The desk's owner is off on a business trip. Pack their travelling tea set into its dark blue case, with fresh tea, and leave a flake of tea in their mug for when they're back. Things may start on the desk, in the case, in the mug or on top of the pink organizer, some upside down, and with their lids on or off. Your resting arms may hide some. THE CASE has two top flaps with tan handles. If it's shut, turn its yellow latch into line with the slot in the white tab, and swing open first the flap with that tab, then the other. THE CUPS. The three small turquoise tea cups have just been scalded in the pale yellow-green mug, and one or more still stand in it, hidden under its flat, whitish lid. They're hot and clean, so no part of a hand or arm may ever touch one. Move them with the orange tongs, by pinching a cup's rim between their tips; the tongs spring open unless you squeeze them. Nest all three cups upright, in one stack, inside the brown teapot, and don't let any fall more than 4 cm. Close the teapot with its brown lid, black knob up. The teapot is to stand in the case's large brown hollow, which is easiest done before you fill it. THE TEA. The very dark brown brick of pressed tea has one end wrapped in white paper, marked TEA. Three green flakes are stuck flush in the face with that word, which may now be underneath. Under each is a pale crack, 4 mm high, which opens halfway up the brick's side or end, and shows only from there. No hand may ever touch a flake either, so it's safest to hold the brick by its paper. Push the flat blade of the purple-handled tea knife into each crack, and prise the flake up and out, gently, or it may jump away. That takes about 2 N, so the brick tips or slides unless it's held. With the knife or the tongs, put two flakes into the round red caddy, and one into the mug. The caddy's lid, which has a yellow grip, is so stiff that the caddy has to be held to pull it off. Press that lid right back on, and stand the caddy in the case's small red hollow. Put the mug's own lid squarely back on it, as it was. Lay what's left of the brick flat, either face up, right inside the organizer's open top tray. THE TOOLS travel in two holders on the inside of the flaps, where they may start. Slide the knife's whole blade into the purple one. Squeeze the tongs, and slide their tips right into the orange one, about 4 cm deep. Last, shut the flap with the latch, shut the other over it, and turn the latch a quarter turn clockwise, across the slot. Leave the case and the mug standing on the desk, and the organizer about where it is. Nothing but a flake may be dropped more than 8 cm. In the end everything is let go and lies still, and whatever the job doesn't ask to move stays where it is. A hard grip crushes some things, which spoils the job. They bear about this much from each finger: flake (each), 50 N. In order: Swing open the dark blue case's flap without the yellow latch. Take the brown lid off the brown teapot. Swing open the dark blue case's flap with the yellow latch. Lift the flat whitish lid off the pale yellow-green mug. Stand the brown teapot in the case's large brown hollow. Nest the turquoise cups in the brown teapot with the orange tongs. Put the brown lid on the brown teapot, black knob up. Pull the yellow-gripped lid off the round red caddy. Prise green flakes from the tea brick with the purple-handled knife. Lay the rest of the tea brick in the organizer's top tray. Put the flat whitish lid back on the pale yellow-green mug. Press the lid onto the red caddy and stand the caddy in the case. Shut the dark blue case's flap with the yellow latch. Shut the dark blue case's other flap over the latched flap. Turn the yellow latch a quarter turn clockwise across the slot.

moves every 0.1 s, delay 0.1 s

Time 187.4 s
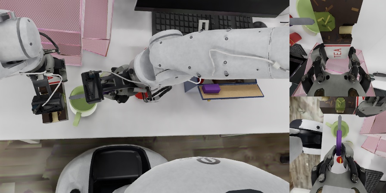C571 R516680296453587489478500597015e598565285 L482688308521598506404522484067e433576255

R493501499e504508505
R496499500e507508506
R496497501
R496497501
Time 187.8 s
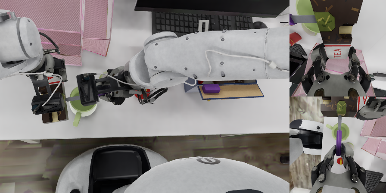C571 R514680295453588489477500597015e598567286 L482688308521598506404522484067e433576255

R496499500
R495500500
R492502500e502509504
R490503499e502512505
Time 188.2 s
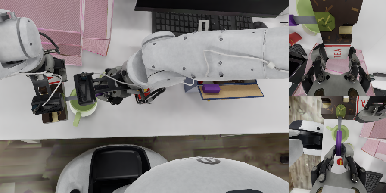C571 R512680295453588489477500597015e597568286 L482688308521598506404522484067e433576255

R490502498499501504490
R491502499499501506490
R496504500499500508490
R499506500499500510490
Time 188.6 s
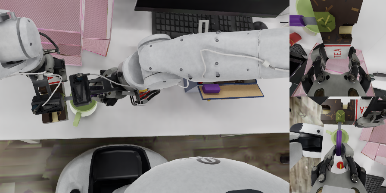C571 R508681294447584489478499597015e599573289 L482688308521598506404522484067e433576255

R502508501498501509490
R502508500498500509490
R501506501498500509490
R502505500498501508490
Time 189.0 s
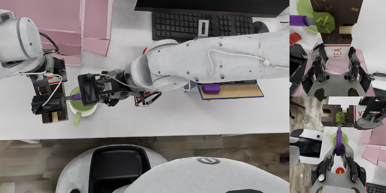C571 R507683294436576487477498597015e603577291 L482688308521598506404522484067e433576255

R500498500499501504490
R500492500
R498492501
R499496502
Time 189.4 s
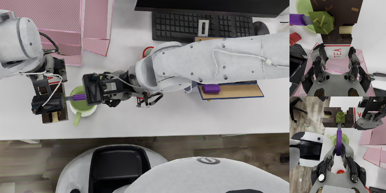C571 R507682294432572486478499598015e606579292 L482688308521598506404522484067e433576255

hold
hold
R508498503
R516497504
R525498504
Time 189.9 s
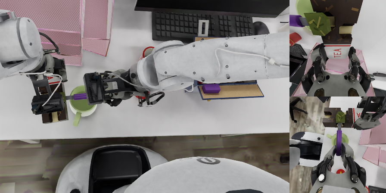C571 R509682294432572486478499598015e608578292 L482688308521598506404522484067e433576255

R529499502500502499490
R529502499500504498490
R527504497500505498490
R521505496500504499490
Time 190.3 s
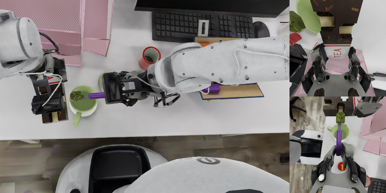C571 R520682295433573489482499598015e615575291 L482688308521598506404522484067e433576255

R515505498500503499490
R514507498500503499490
R514509499500503499490e511505501
R511508498499502499490e510506501
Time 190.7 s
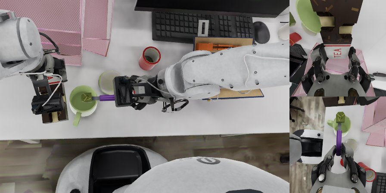C571 R526684294433574492487499599015e619575291 L482688308521598506404522484067e433576255

R508508498499502499490
R507508498500502499490
R506508498
R505507498500501499490
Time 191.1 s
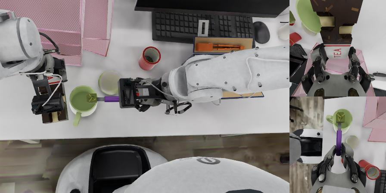C571 R530687294434575493489499599015e621576291 L482688308521598506404522484067e433576255

R505506499500502499490
R505506499
R505506499
R503504499
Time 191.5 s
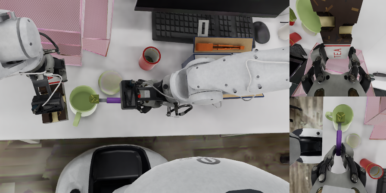C571 R531689293435576494491500600015e622577291 L482688308521598506404522484067e433576255

hold
hold
hold
R493502500
R488503500
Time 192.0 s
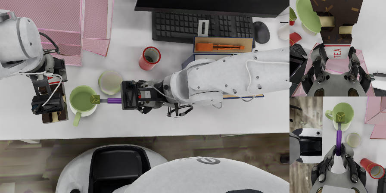C571 R531690293435576495491500600015e622578291 L482688308521598506404522484067e433576255

R487502499
R490502499498501500490
R491502500497501499490
R492502500497500499490
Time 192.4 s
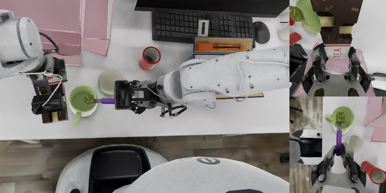C571 R527691293435576494492501600015e619580292 L482688308521598506404522484067e433576255

R492501500497499500490
R495501500
R497501501493500498490
R499501500487500497490
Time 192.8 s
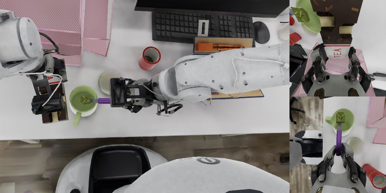C571 R525692293436576489491507599015e617581292 L482688308521598506404522484067e433576255

R498500504486501497490
R498500504486501497490e489505501
R498500503486500497490e486505501
R500501504486500496490
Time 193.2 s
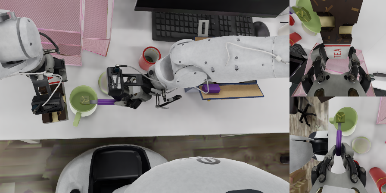C571 R525691292439575473492529595015e614584293 L482688308521598506404522484067e433576255

R500502504486500496490
R499502503486500497490
R499502502492500498490
R499502502
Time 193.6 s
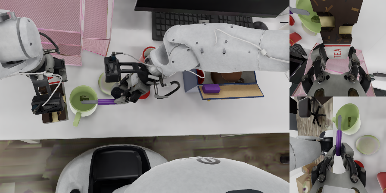C571 R525691292443571458494547588015e610588294 L482688308521598506404522484067e433576255

hold
hold
hold
R506495500501500500490 L498494499502493498490
R512490501 L495488498504486497490
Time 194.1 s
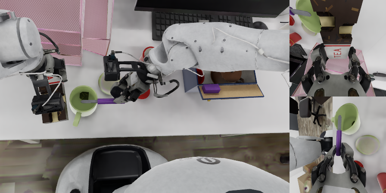C571 R525692292443571457494548587015e610588294 L482687308521597507404522482067e433576254

R520487504502500500490 L493485497505483496490
R525486504503500501490 L495484498505483496490
R531488505504500501490 L495484498505484496490
R535491506505500500490 L495483498505484495490
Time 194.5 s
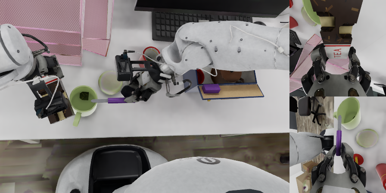C571 R534687293443571459493545589015e617583293 L479682307523596518412528461067e426578242

R523494505504501500490 L497489499503490497490
R522494505504501501490 L497489500503490497490
R530493506505500501490 L495486499503486495490
R525495507504500500490 L496489499503490496490
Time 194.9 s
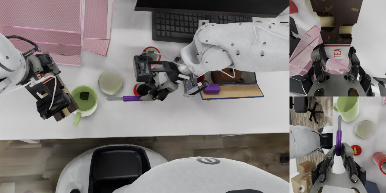C571 R545685295443574464493540591015e626578291 L477677307524593527422535448067e423582232

R524494507504500501490 L496488500503490496490
R529492506505500501490e532496489 L494484499502486495490
R524494506503501500490e527498490 L495487500502489496490
R522493506503500501490 L495487501502490496490
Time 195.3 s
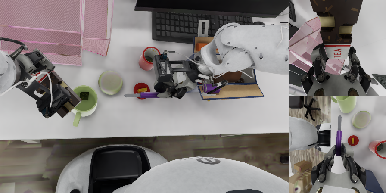C571 R556683298443575468493534594015e637576287 L475672307524591534435541436067e421587222

R529491507505499501490 L493484500502486495490
R524493508504501501490 L495487501502489496490
R523493507504501501490 L495486501501490496490
R529492507504499501490 L492483501500486495490
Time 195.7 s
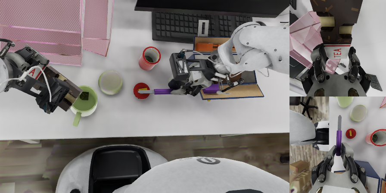C571 R566681300442577472492529595015e646575283 L473666307523589540449546427067e420591215

R523494507503500501490 L494486502500490496490
R523494508503501501490 L494486503499490497490
R530493508504500501490 L491482504498486496490
R524494508 L492485504500490497490
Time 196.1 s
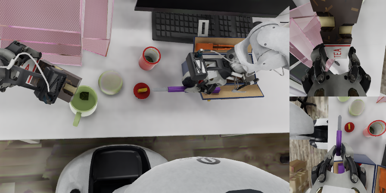C571 R577679303442577474490525596015e653574278 L470661307522588542466547418067e420594211

R523494507 L492485505498490497490
R529493508502500501490 L490483506495487496490e499491506
R524495509 L490488506497490499490
R523495509 L490490507496490499490
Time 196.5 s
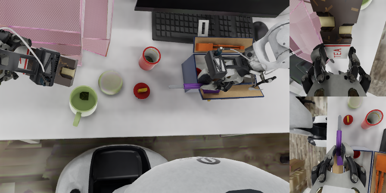C571 R588677305441577476490522597015e661575272 L466654309519589542482545412067e420592212

R530495509501499500490 L491487510493487497490
R525497509 L491487511496491499490
R524497508502501501490 L492489514496491500490
R530496507 L492489516493487500490
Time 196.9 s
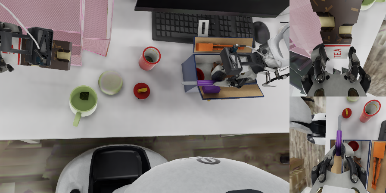C571 R598676308442578476489521597015e664575269 L463650312516592537497537407067e420589217

R524497508e493484501 L492490515495491501490
R527499507 L494493516494492501490
R533500506500499500490 L494494519491488500490
R527501505e486487508 L495495517494491501490
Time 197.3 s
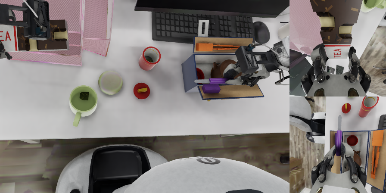C571 R608675310440576477488520597015e663572268 L461647318512595529512527405067e422582228

R527503504498500499490 L495497519493491502490
R532505504496499499490 L497499523490487502490
R524505503497500498490e482497514 L497499518494492503490
R517505501498500499490 L497503516494493503490
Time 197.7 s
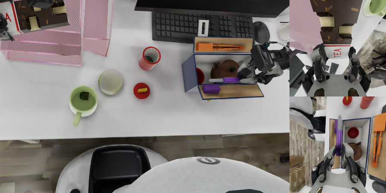C571 R619676312440576474488524596015e658570272 L460645326507598519526517405067e427575241

R518505500497500500490 L499505519491489503490
R519507500497501500490e493507509 L501505524491489504490
R515507500498500500490e490505510 L501506524492490503490
R516508499497499499490 L501510521494491503490
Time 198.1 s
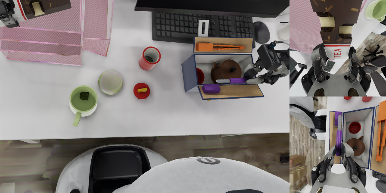C571 R626678312440574471488527596015e655572276 L461647334502600508539507408067e435570254

R516508499496500499490 L500512518495492503490
R513507499497500500490 L500512514496494502490
R510506499498500500490e487506511 L500509512497495502490
R506503500e482502513 L499506506498496501490
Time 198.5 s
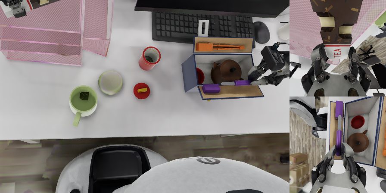C571 R631680311440573468487531594015e653575279 L462651341498600502548502412067e443570265

R508504498498499498490 L499506503
R508504498 L498507501e505496503
R507504499498500500490 L499507501e506496503
R506503499e491507507 L498504501
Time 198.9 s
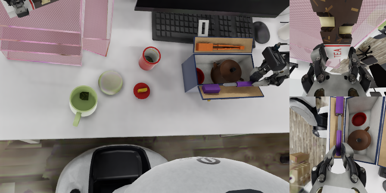C571 R634681311441573466487533593015e649577282 L462653342498600500550501413067e446570267

R506504499498500500490e490507508 L499504501
R507504498 L499505501
R505504499 L499505500
R502502499 L499503500
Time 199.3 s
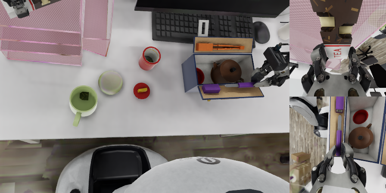C571 R636683311441572464487535593015e647579284 L462655342498600501550502413067e446570268

hold
hold
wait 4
R497501499499500500507 L500500500500500501515
R494503498498500500500 L500500500500500501515
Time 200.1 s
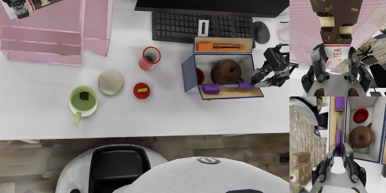C571 R636683310441572464487535593015e647580284 L462655342498600501550502413068e446570268

R491504497498500501500 L500500500499500500512
R490504497498499501500
R491503498e490502505
R491501499498500500500e489500505
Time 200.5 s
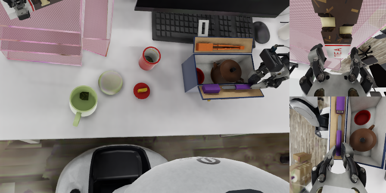C571 R633684309440571462486537592015e646581285 L462655343497600500550502414080e447570268

R493501498 L500488499
R493501499 L500475499
R493501499 L511472493
R493500500 L521478485502501499500
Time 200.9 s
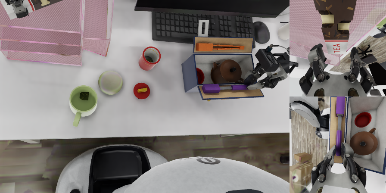C571 R630685309440570461487539591015e643581286 L463649341497600499551501414080e446567266

R494499500 L520486486
R493499500499500501500 L516491487e500486491
R491499500e490500504 L516494485e500485492
R489500500e488498505 L519496480501501499500
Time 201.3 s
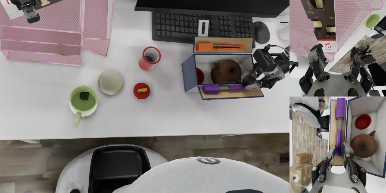C571 R628685308440570461486539591015e642580286 L470645336498600501550502413080e445563263

R489501499 L523498477
R491501499 L523503474500501499505
R492500499 L523506473500502499505
R492499499 L523507473501502498500
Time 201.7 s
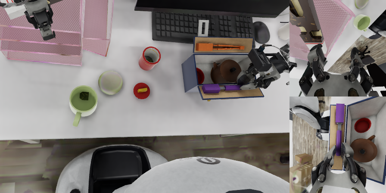C571 R624685308440569461487540591015e639579287 L479646326499600501549502413083e443560259

R494499500 L515504483
R494500500 L514508483500501499505
R493500500 L517513480501501499505e498498497
R492500500499500500500 L521516475
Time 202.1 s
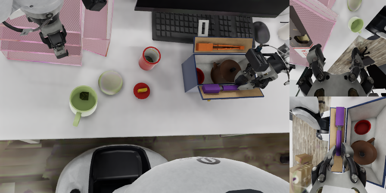C571 R622685308440569461487540591015e637579288 L486649318501600503548502412088e441560256

R495500500e491501503 L513510483
R494500500e491500503 L513513486500501498505
R494500499 L517520485501501498505
R493500499 L520525479500502498500
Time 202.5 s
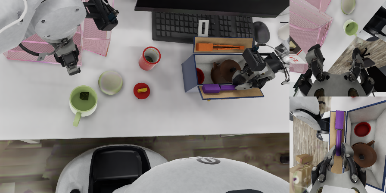C571 R620685308440569460487541590015e635578288 L493655311503600504547502412092e441560256

R495500499 L512516486
R497500500 L511517490
R497500500 L516523491500501499500
R497500500 L517525489500502499505e503515513
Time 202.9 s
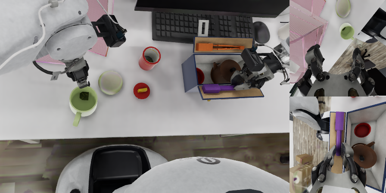C571 R619685307440569460487540590015e634578289 L499663307504600505545502411094e442562259

R497500500 L514522492500501499505e502516511
R497500500 L517525495499501498507
R497500500 L519529497500502498505
R497500500e494502502 L518530498
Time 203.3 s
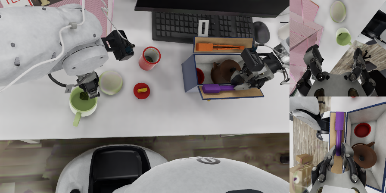C571 R619685307440569460487540590015e634578289 L505673304506600505543502410101e444568265

R497500500e494502502 L518530501500502498500
R498500500 L519530506500502498500e513523518
R498500500 L519531507500501498500e513526518
R497500500 L514521504
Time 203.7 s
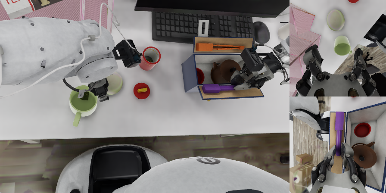C571 R619685307440570460487540590015e633578289 L513685305509599506541502409102e450575272

R497500500 L513520506500501499500
R498500500 L515522511501501498500
R498500500 L514522510501501498500
R497500500 L511518509
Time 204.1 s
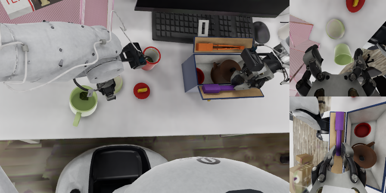C571 R619685307440570460487541590015e633578289 L519694308511599506539502408102e455581277

R497500500 L508511506
R498500500 L507509505500501499500
R498500500 L506509506
R497500500 L506508505
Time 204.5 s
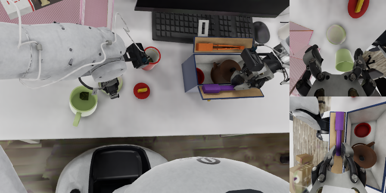C571 R619685307440570460487541590015e633578289 L522699311512599507538502408102e458585280

R497500500 L505507505
R498500500 L505505504501501499500e501509501
R498500500 L504505504e500508500
R497500500 L503505503
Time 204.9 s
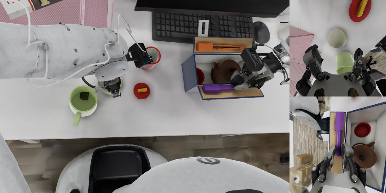C571 R619685308440570460487541590015e633578289 L524701312513599508537502407102e460588281

R497500500 L503505504
R498500500 L504504503
R498500500 L503502502
R497500500
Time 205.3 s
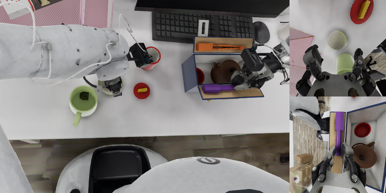C571 R619685308440570460487541590015e633578289 L525703313513599508538502407102e461590281

R497500500
R498500500
R498500500
R497500500
R497500500
R498500500
R498500500
R497500500
R497500500
R498500500
R498500500
R497500500500501501515 L501509500
R497500500500501501515 L502518500
